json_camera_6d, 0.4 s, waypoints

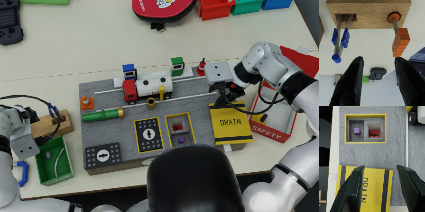R 139 -22 763, -49 49 72, -18 -87 47, 39. L -340 32 769, -18 1 98, -92 34 -17, 35. Camera 849, 0 -47 -88
{"right": {"position": [0.139, -0.022, 0.763], "rotation": [-0.851, -0.097, -0.517, -0.184, -0.865, 0.466], "gripper": 0.039}, "left": {"position": [-0.340, 0.032, 0.769], "rotation": [0.337, 0.940, 0.053, -0.924, 0.341, -0.172], "gripper": 0.035}}

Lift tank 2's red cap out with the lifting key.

{"right": {"position": [0.139, -0.022, 0.763], "rotation": [-0.851, -0.096, -0.516, -0.185, -0.865, 0.466], "gripper": 0.040}, "left": {"position": [-0.374, 0.040, 0.770], "rotation": [0.334, 0.942, 0.037, -0.925, 0.335, -0.180], "gripper": 0.036}}
